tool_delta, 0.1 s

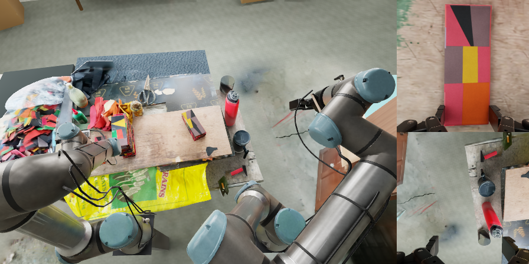R 382 622 461, -1 89 46, -100 -1 0, 88. L -522 1034 428, 0 100 0, 98 0 17, 63. Camera 1046, 0 86 50, 100 0 0

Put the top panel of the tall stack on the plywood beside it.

L500500496500500500524
